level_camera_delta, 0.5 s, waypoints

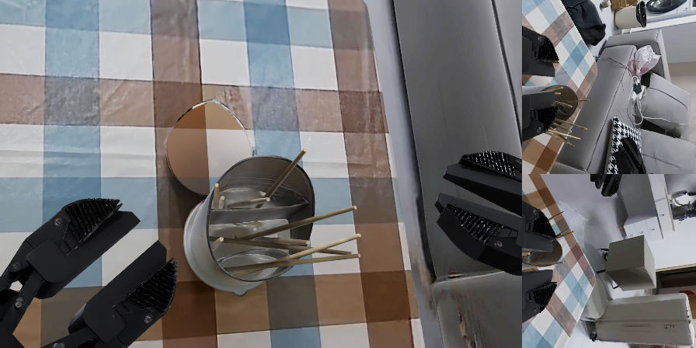R 302 416 127, -86 32 41, 48 17 86, 22. L 38 416 69, 64 39 66, 72 0 -70, 18. Camera 709, 29 92 28, 95 -30 0

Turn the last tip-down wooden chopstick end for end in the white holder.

R511489500500500500501 L500500500500500500501
